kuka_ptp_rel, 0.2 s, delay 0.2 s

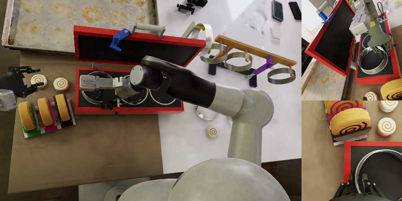R joints 106 11 -99 -84 78 53 29, 392 144 111, 2 47 -88, 100 -2 1, 21. L joints 18 84 -29 -91 -42 -13 -67, 438 339 211, 49 -74 -47, -80 -17 -57, 34. Camera 153 203 864, 29 -31 -91, -11 -95 29

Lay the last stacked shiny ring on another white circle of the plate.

R: PTP_REL {A1 4.44, A2 8.22, A3 0.10, A4 -6.38, A5 -0.93, A6 -1.84, A7 3.54}
R: GRIP(21.9)
L: GRIP(33.1)
